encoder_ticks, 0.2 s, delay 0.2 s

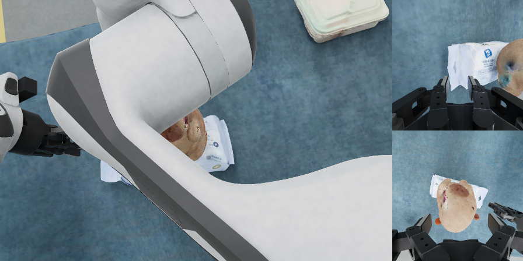R joints -13 -19 41 -122 13 108 147, 410 11 383, 2 0 -100, -18 98 0, 85. L joints -2 8 5 -139 -47 129 1, 450 170 131, -8 -56 -82, -11 -82 57, 30. Camera 113 26 1003, 34 -8 -94, -24 -97 0
1901,1827,2511,661,2194,3272,3719,85,2025,2135,2108,464,1518,3512,2061,30

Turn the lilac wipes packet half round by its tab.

1901,1827,2511,661,2194,3272,3719,85,2026,2131,2110,465,1525,3507,2054,30
